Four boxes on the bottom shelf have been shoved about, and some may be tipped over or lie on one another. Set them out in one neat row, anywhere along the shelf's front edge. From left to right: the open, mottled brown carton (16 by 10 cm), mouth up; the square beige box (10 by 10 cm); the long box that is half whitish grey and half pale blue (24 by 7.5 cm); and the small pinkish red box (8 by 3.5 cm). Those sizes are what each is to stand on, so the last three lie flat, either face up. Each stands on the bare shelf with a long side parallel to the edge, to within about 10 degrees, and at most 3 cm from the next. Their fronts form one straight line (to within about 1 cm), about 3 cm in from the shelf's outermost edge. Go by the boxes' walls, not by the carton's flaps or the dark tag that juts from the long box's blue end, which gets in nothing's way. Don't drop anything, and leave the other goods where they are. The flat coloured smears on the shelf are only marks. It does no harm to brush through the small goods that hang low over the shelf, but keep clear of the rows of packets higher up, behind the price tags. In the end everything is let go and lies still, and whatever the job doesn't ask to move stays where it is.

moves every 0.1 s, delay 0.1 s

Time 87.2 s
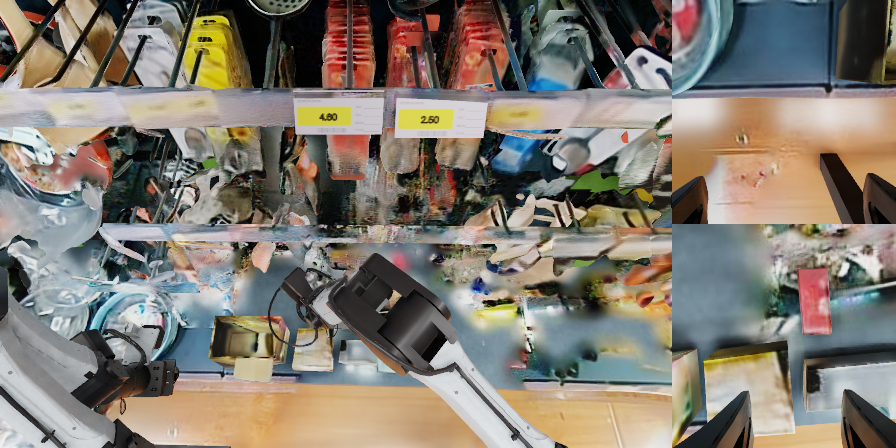C561 R496739327506596527599497490045 L402726291502597524600499498075

R512530497497494501500
R512535495497494501500
R508533500498494502500
R507533503498495503500
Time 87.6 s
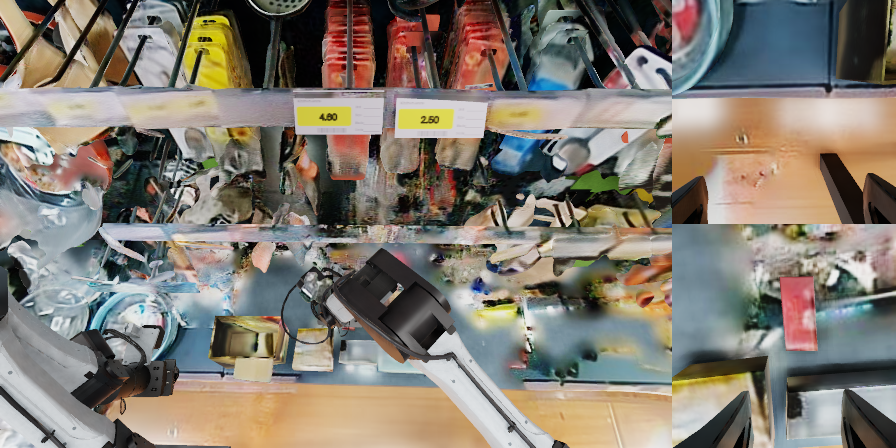C561 R502748329506596526600496492045 L402726291502597524600499498075

R507531504498495502500
R504525502498496502500
R499520502499496503500
R496516500499496503500
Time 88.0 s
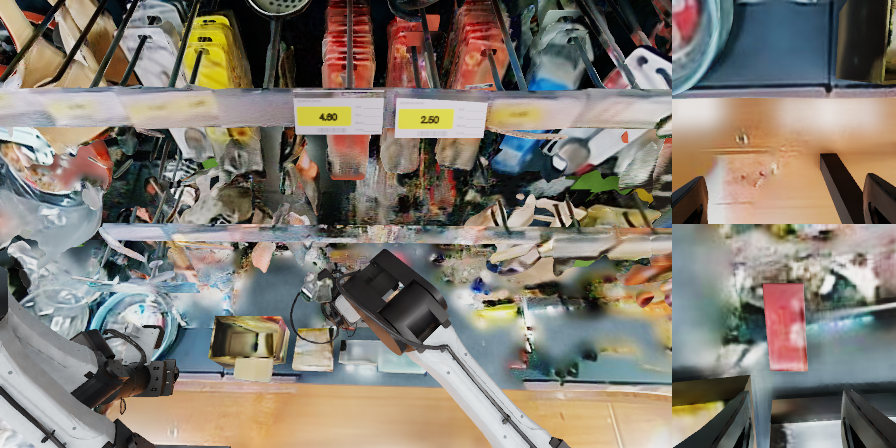C561 R506757331505596526600496494045 L402726291502597524600499498075

R496514499498496502500
R498514498498497502500
R499513497498497502500
R500514495497497501500
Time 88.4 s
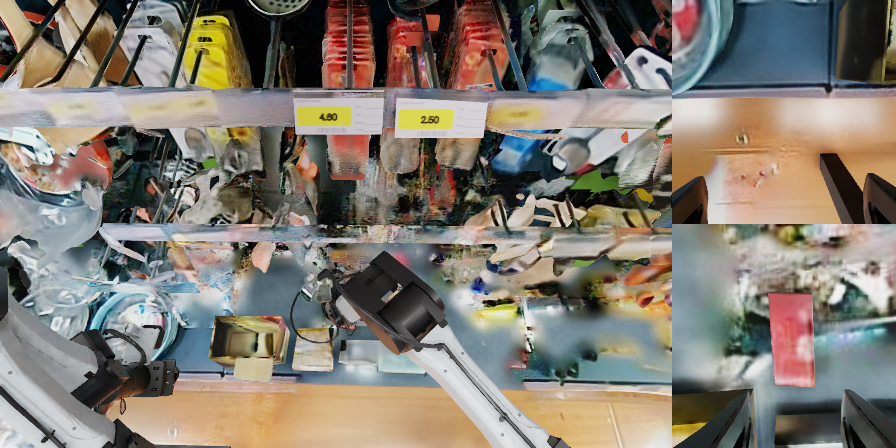C561 R505761333504596527600497495045 L402726291502597524600499498075

R500514495497497501500
R499512495497497501500
R500508494497497501500
R500506493497498501500
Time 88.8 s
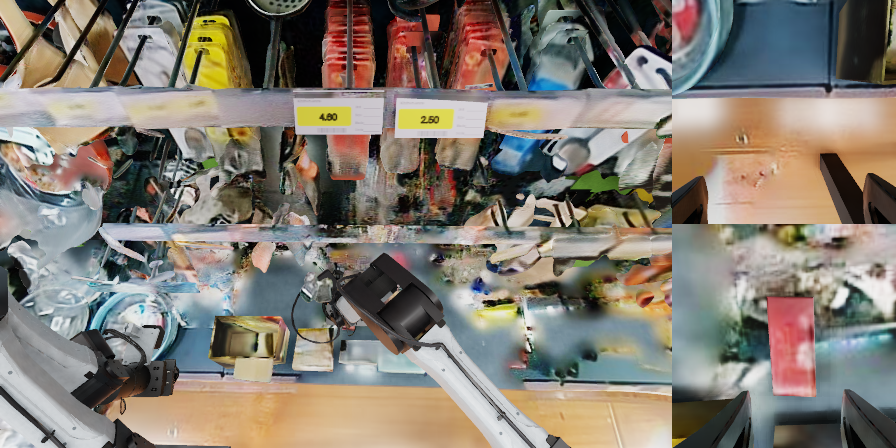C561 R505763333504596527600497495045 L402726291502597524600499498075

R500505493497498501500
R499505493497498501500
R499505493497498501500
R499505493497498501500
R500506492497498501500
R500506492497498501500
R500505493497498501500
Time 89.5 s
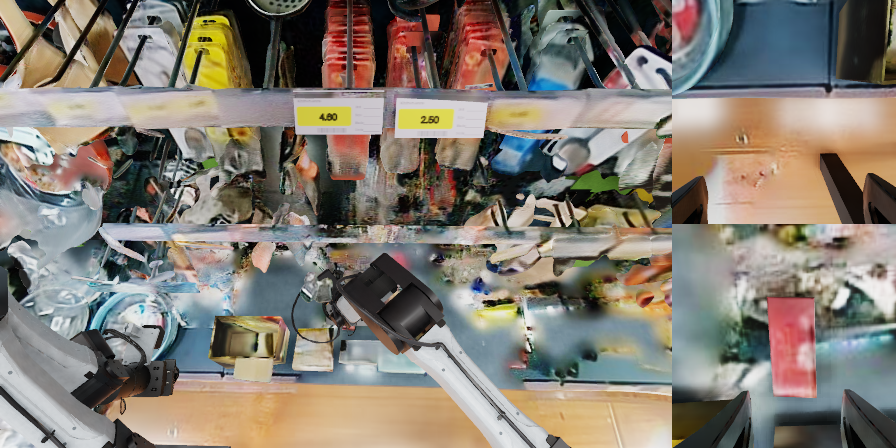C561 R505763333504596527600498495045 L402726291502597524600499498075

R500504494497498501500
R500504494498498501500
R500504494
R500504495
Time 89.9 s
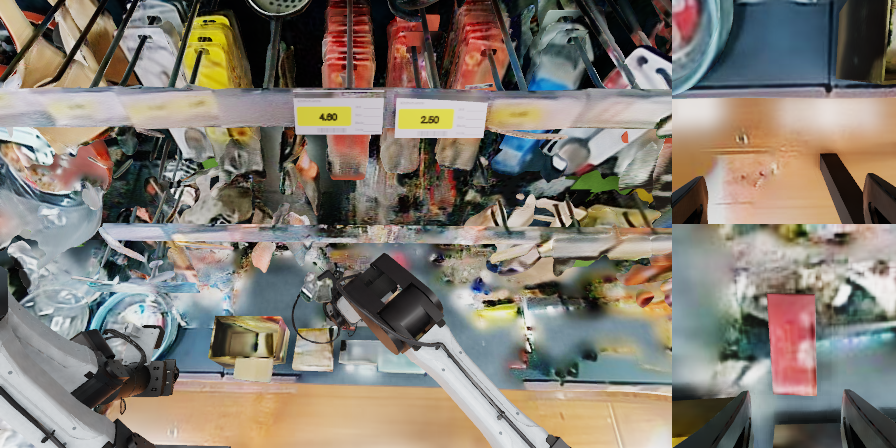C561 R505764333503596527600498496045 L402726291502597524600499498075

R501504494
R501504494
R501504494
R501504494
R501504494
R501504494
R502503494
R502502496
R502501497
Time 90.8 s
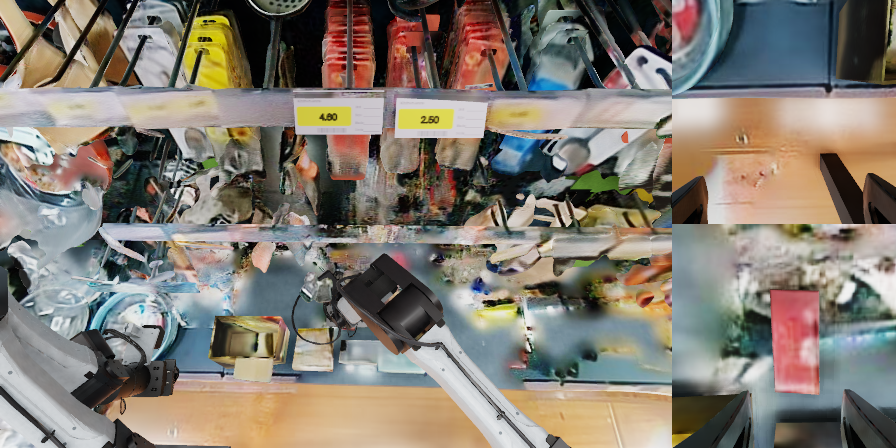C561 R505764332502597526600499497046 L402726291502597524600499498075

R501501498
R501501498
R502501498
R501501498
R501501498
R501501498
R501501498
R501501498
R501501498
R501501498
R501511501499499500531
R501521504499499500531
R501528507500499500516
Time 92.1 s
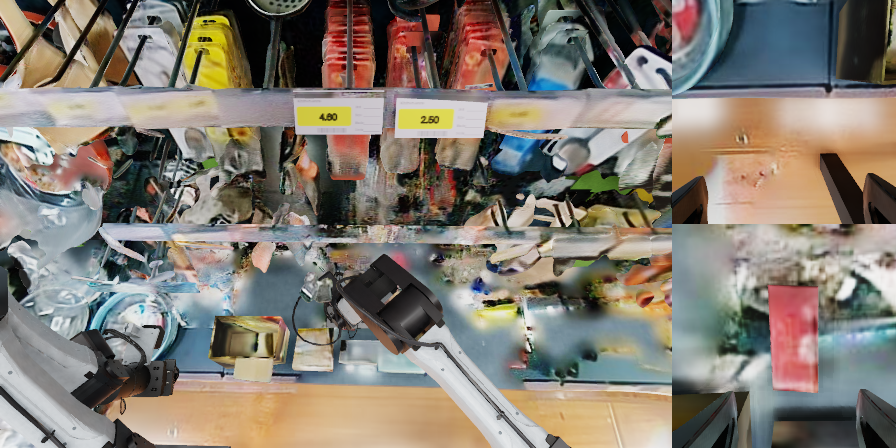C561 R505766332502597525600499498068 L402726291502597524600499498075

R500526509
R499515508
R496510510
R496508510
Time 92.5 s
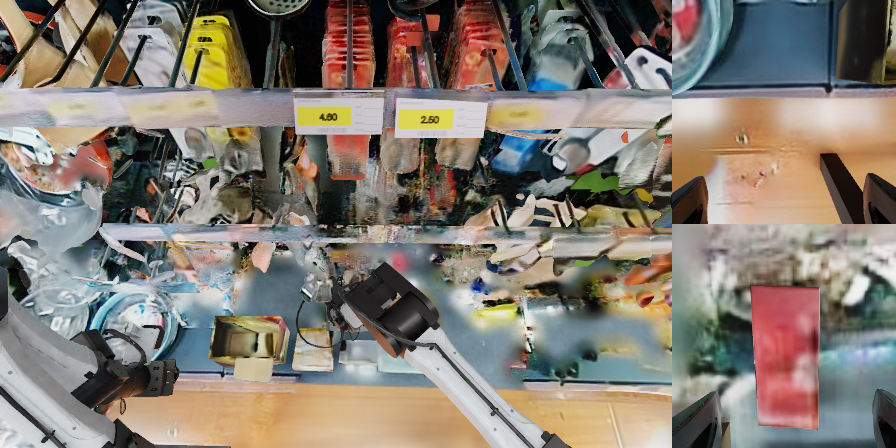C561 R507776332502597525600498498076 L402726291502597524600499498075

R496510510
R499507506
R501507503
R500506503
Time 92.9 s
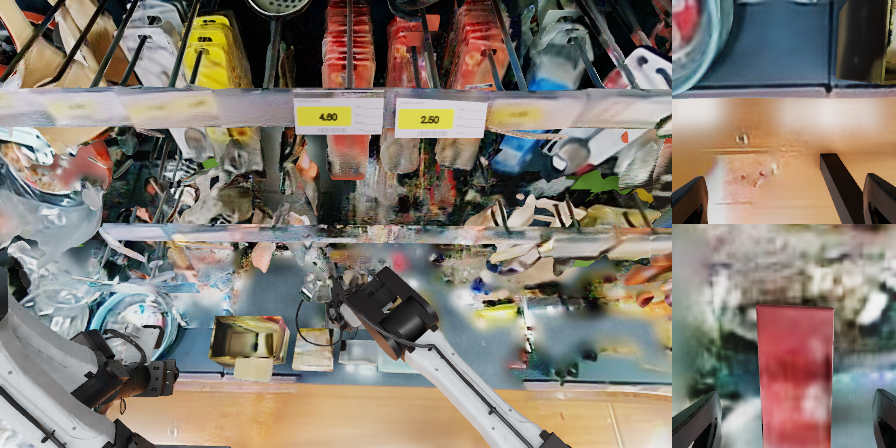C561 R506779335501597526600499498076 L402726291502597524600499498075

R498506506
R498506506
R499505506
R499504505
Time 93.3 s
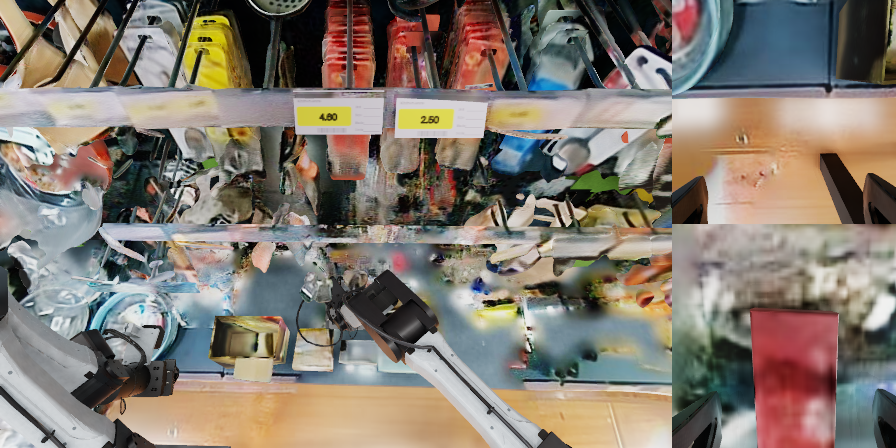C561 R506782335501597526600499498076 L402726291502597524600499498075

R499502504
R499500503
R498498503
R499498503
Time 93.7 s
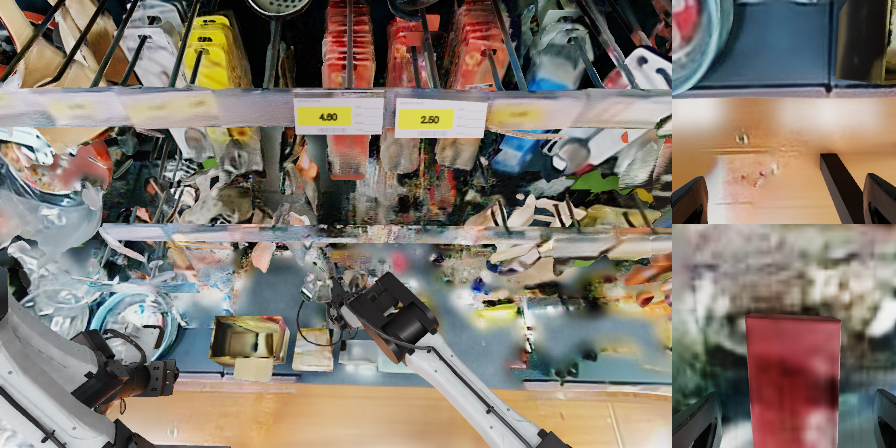C561 R506783336501597526600499498076 L402726291502597524600499498075

R498498503
R498498503
R498498503
R498497503
R499497503
R498498502
R498498502
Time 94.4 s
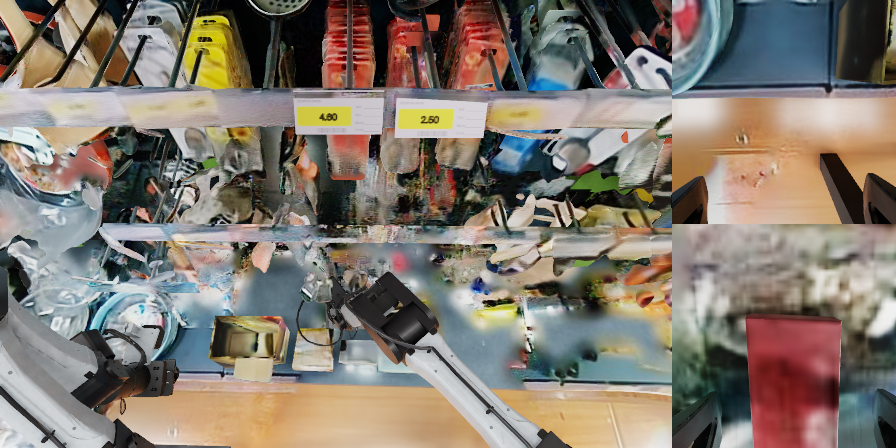C561 R506783336502597525600499498076 L402726291502597524600499498075

R499498503
R498498503
R498498503500500500460
R499498503500500500460
R499498502500500500460
R499498502500500500464
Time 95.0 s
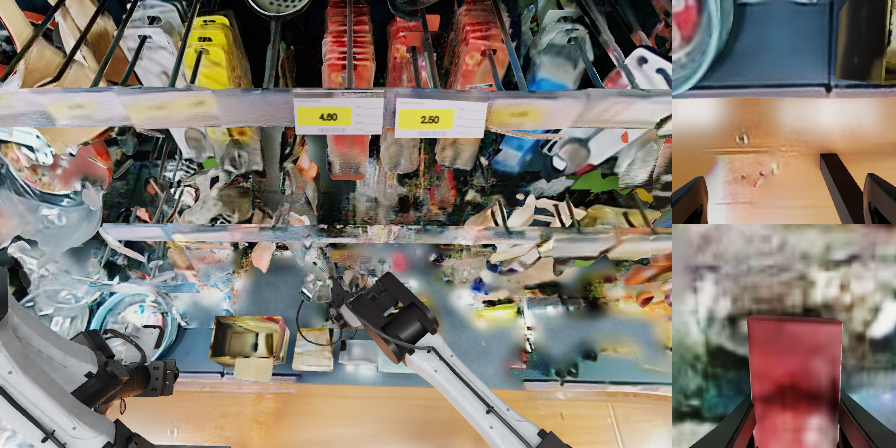C561 R506783336502597525600499498036 L402726291502597524600499498075

R499498502500500500466
R499498502500500500466
R499498502500500500466
R492489510502500501490
R486480518503500503490
R487465517503499503490
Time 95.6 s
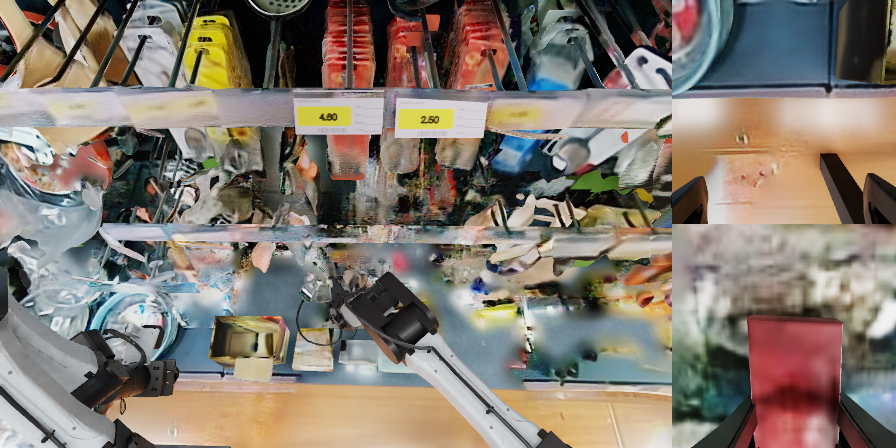C561 R506783336502597525600499498036 L402726291502597524600499498075

R489451516504499503490
R497435512504492503490
R500426516507485504490
R505426516509478505490
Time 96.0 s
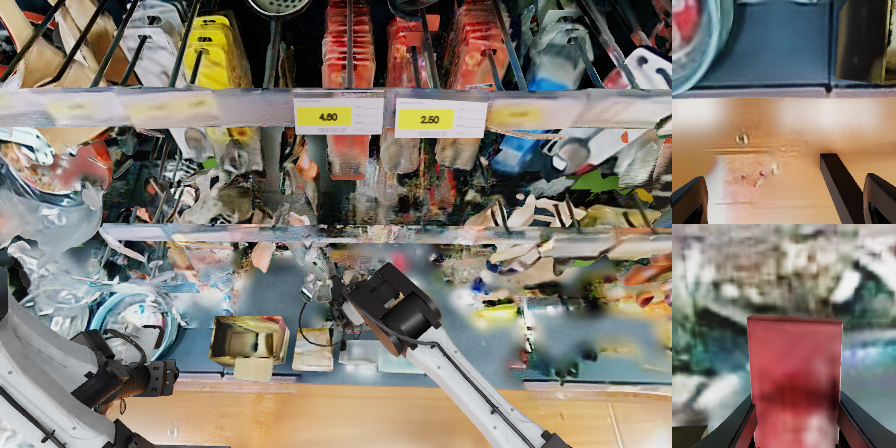C561 R510775331504598521600496502036 L402726291502597524600499498075

R509432515509474506490
R512441510509471505490
R515447506508469505490
R516455504508469505490
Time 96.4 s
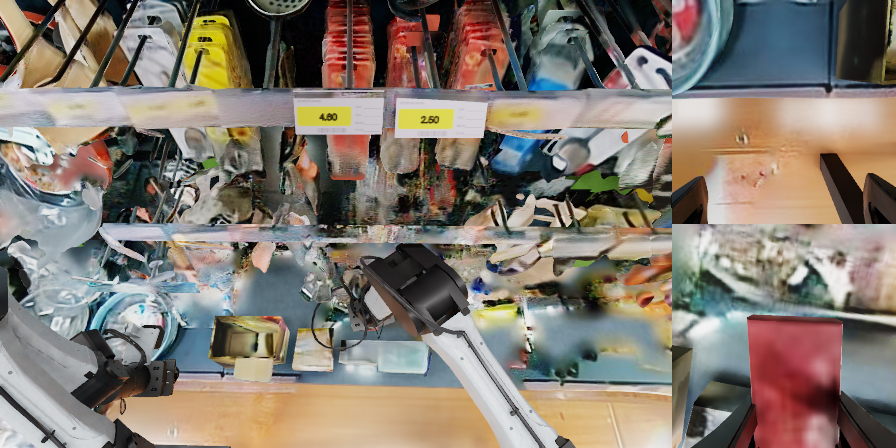C561 R519758329498598521597497524036 L402726291502597524600499498075

R517461504508470505490
R509469509509476505490
R511476507509477504490
R515481505509476504490
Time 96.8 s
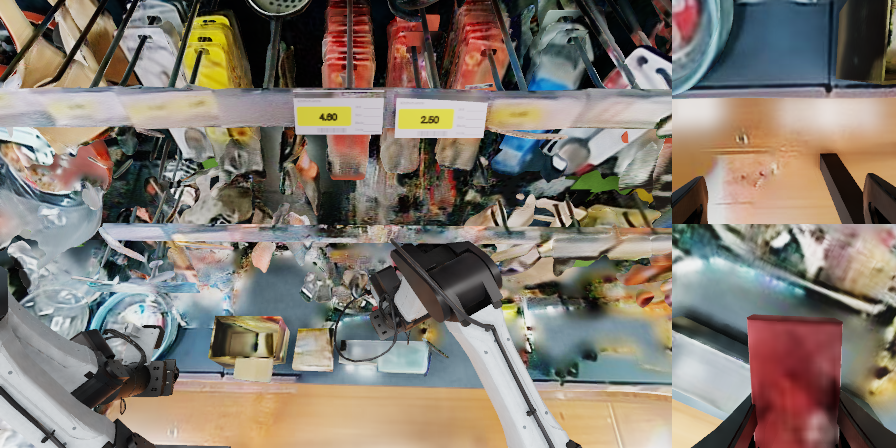C561 R530751324493598519589498546036 L402726291502597524600499498075

R516482504508478504490
R521484503507478504490
R522484505508477504490
R518483506509477504490
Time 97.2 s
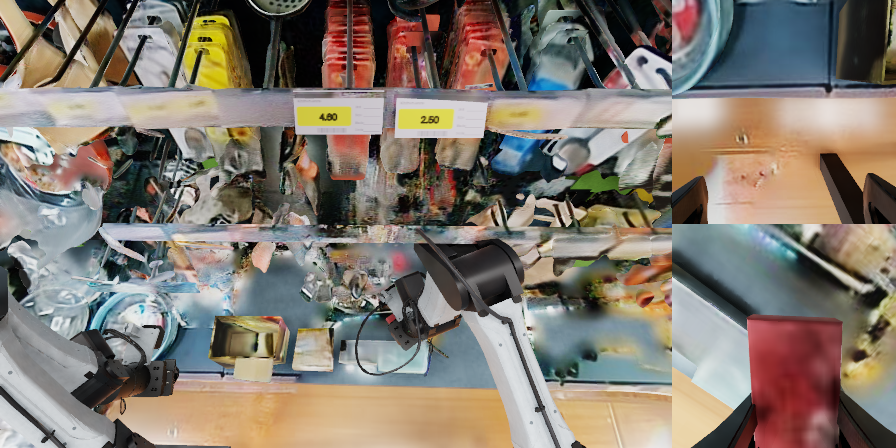C561 R540751319489598517579499562036 L402726291502597524600499498075

R520485503508476504490
R521487501508475503490
R521488500507476503490
R520495495505477503490
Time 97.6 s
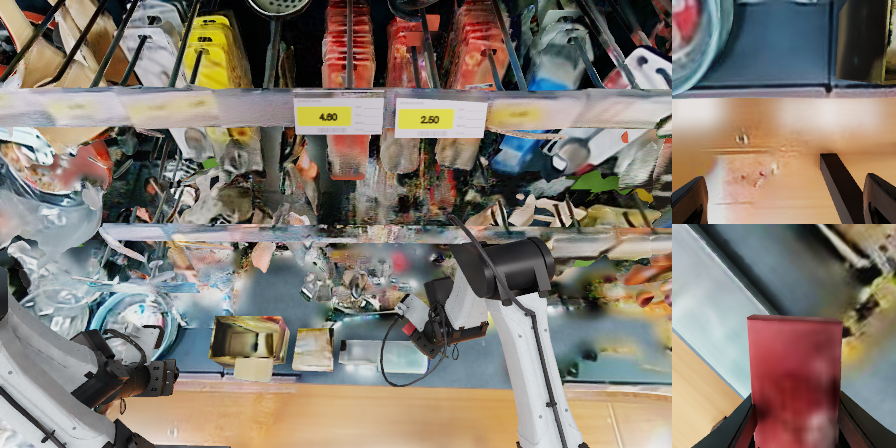C561 R550751314485598515566499575036 L402726291502597524600499498075

R518502490503478503490
R516507485501479503490
R520516478500477503490
R522521476499474503490
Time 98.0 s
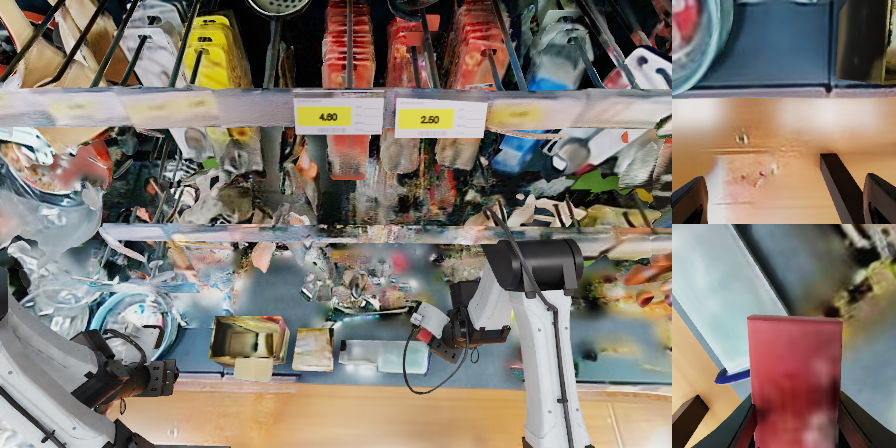C561 R559752311481597513552498586036 L402726291502597524600499498075

R517517483500477503490
R515519488501476503490
R514523487501475503490
R511523484500477503490
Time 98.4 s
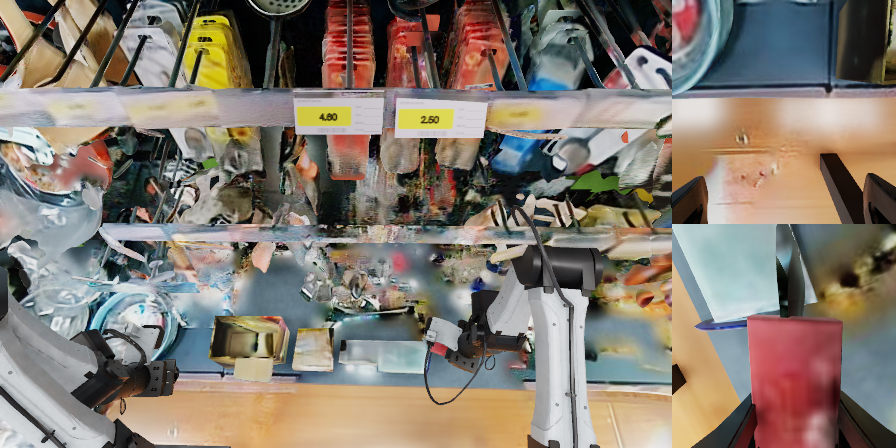C561 R567760308480597510534498594036 L402726291502597524600499498075

R512526479498478503490
R511527479498478504490
R508527481497479504490
R501526483497484504490
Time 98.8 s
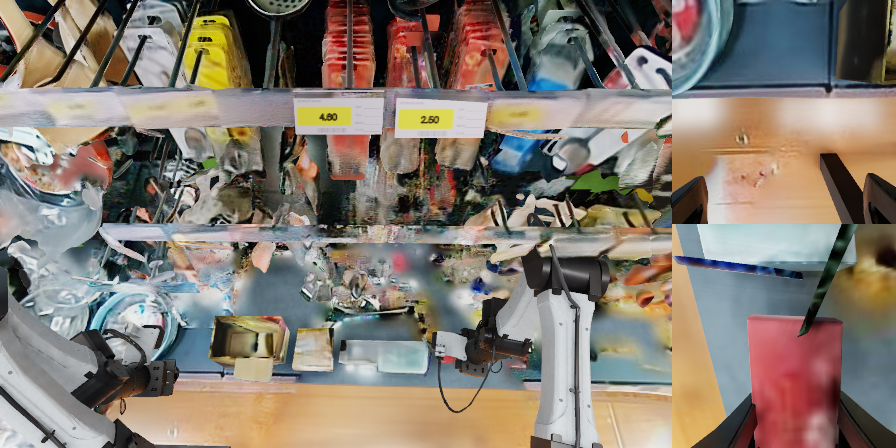C561 R574770305478597507516496599036 L402726291502597524600499498075

R494521487498489504490
R490519487497493504490
R490514487496495504490
R489510490497497504490
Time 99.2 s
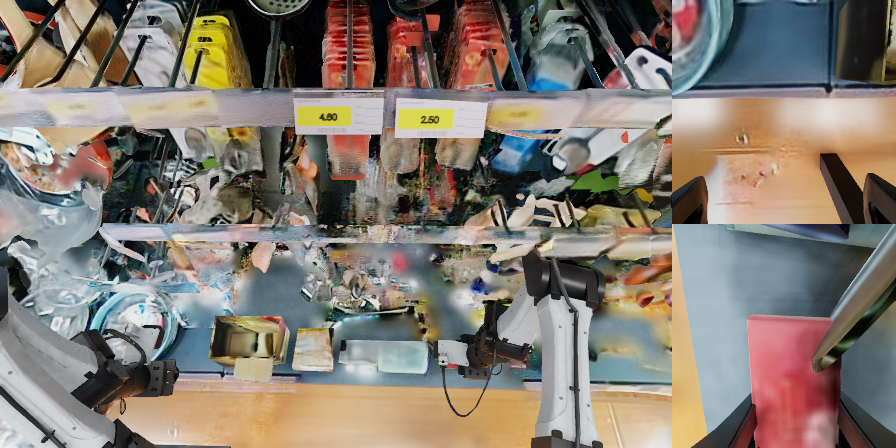C561 R576778304478597505506496600036 L402726291502597524600499498075

R489508492497498503490
R489507492497498503490
R489507492497499503490
R490506492497500503490
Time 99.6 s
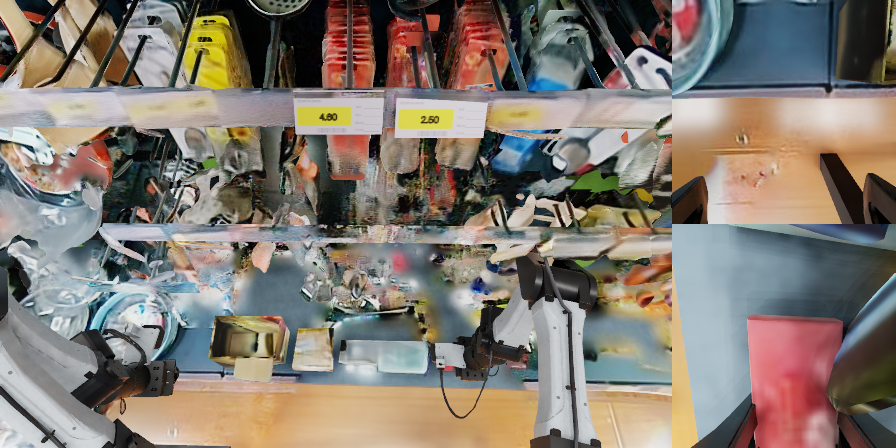C561 R575782303477597505504496600036 L402726291502597524600499498075

R492502495498500503490
R493499498498500503490
R493499497498500503490
R493499496498500503490
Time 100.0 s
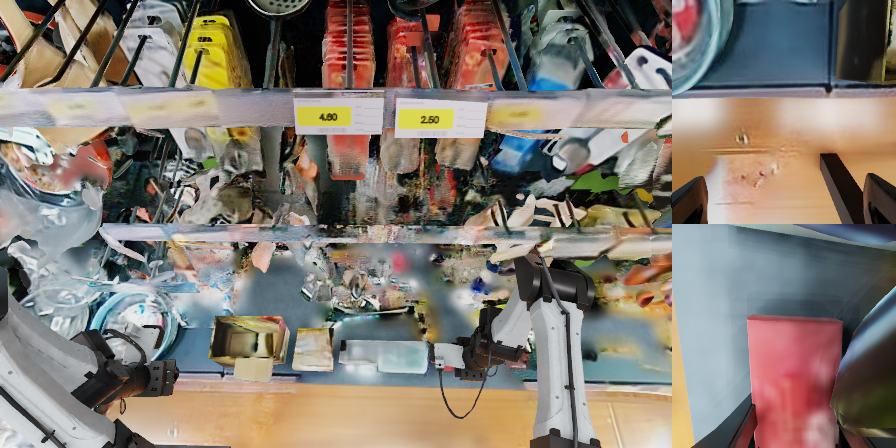C561 R574783303477597504504497600036 L402726291502597524600499498075

R492499495498500503490
R492499496498500503490
R493499496499500503490
R493499496499500503490
R493499496499500503490
R493499497499500503490
R493499498499500503490
R493499497
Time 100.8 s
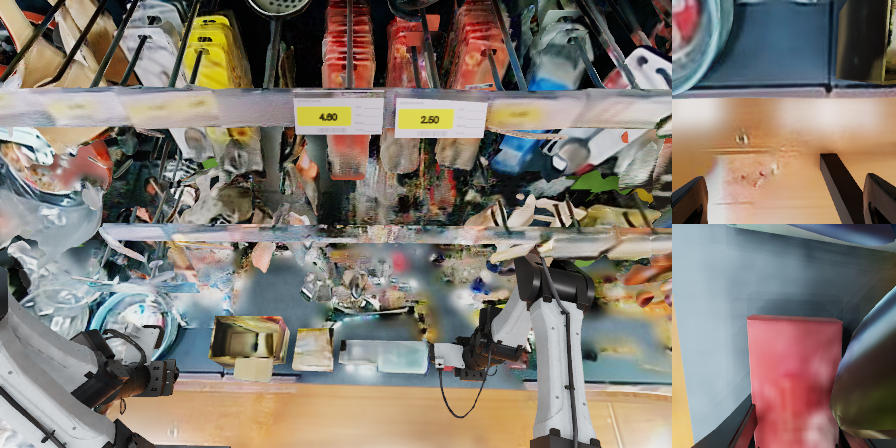C561 R574783304477597504504497600036 L402726291502597524600499498075

R494499497
R494499496
R494499496
R494499496
R494499496
R494499496
R495499496
R497499496
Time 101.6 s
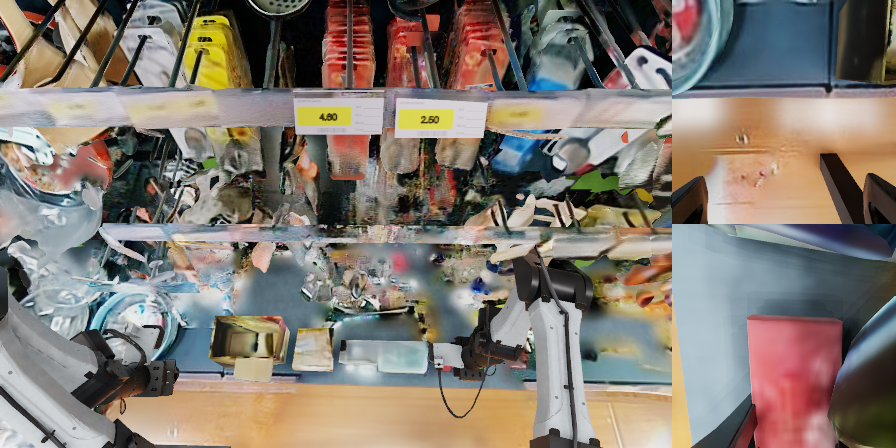C561 R573783304476597504503496600036 L402726291502597524600499498075

R498499497
R499499496
R499499496
R499499496
R500499496
R500499496
R500499496
R500499496
R500499496
R500499497
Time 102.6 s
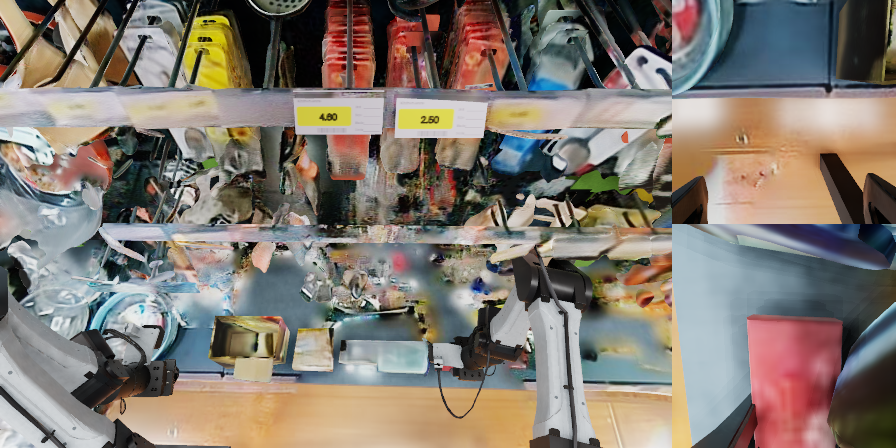C561 R573783304475597504503496600036 L402726291502597524600499498075

R500499497
hold
hold
hold
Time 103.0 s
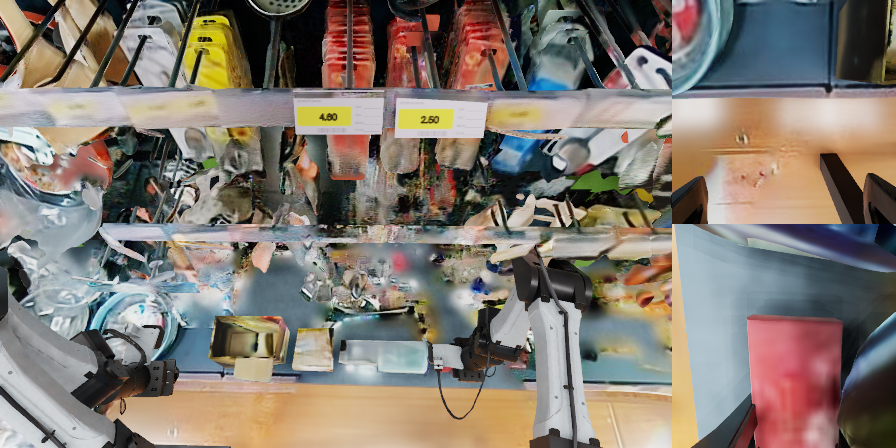C561 R572783303475597503503497600036 L402726291502597524600499498075

hold
hold
R500500499500502500490
R500500498
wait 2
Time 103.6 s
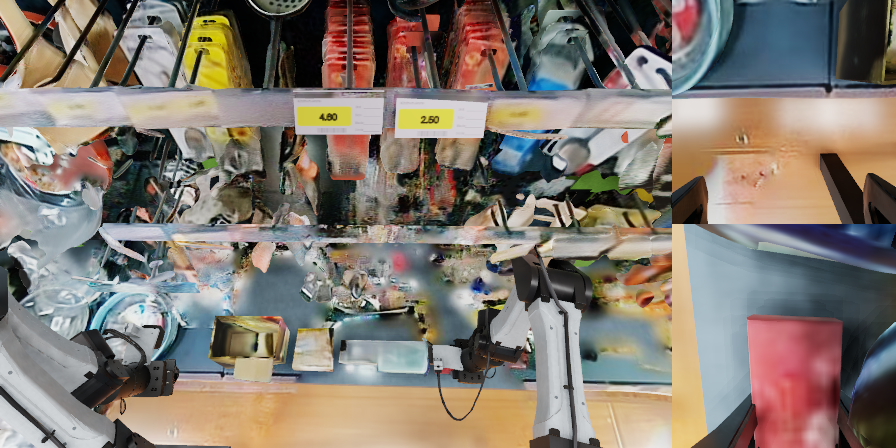C561 R572783301474597502504499600036 L402726291502597524600499498075

R501500503
R501500504
R501500503
R501500504
R501500504
R501500504
R501500504
R501500504
R501500504
R500500502
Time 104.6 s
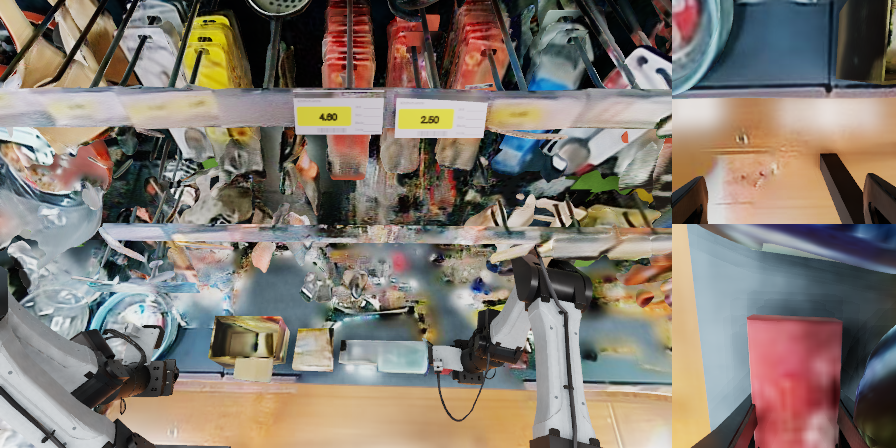C561 R572782301474597503505498600036 L402726291502597524600499498075

hold
hold
hold
R500500501500500500540
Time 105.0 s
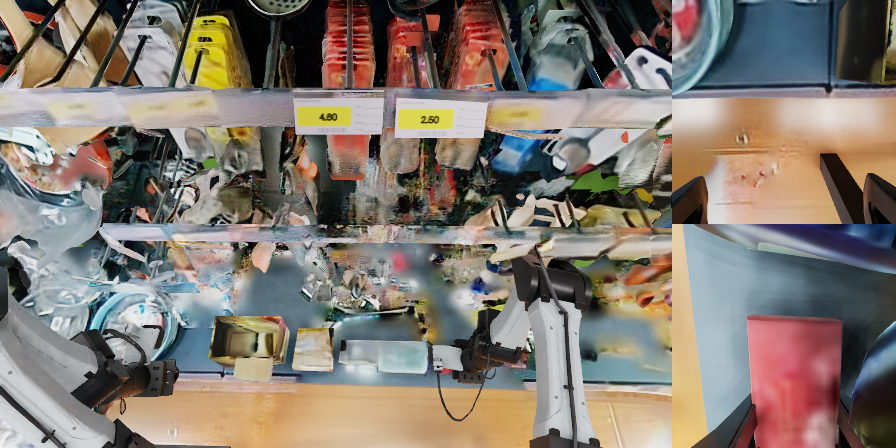C561 R572782302475597503505498600036 L402726291502597524600499498075

R500500501500500500540
R500500501500500500536
hold
hold
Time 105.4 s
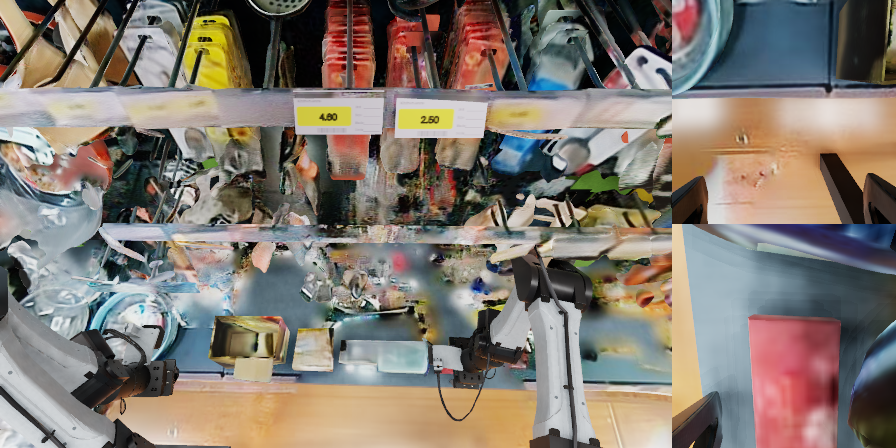C561 R572782302475597504505498600076 L402726291502597524600499498075

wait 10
R504495512502500499500
R507489525505500499500
R510475523505500498500
R514461520505500498500
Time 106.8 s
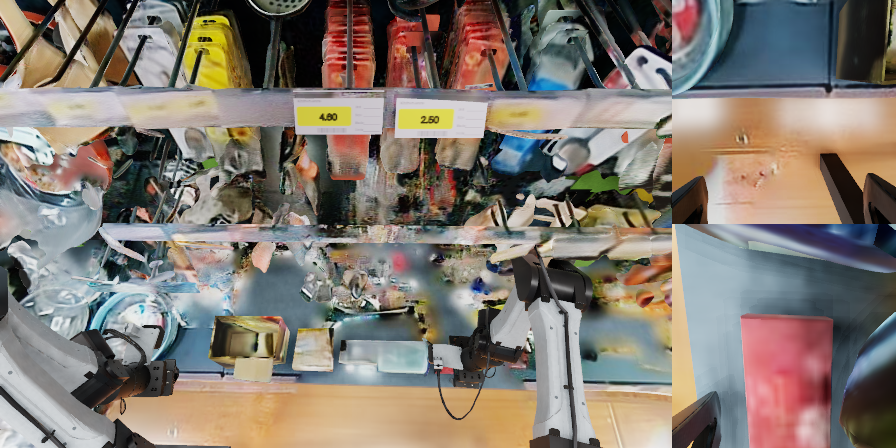C561 R573782303475597504505497600076 L402726291502597524600499498075

R518449513504505499500
R521447507503509499500
R519456502503515499500
R515466501503519499500
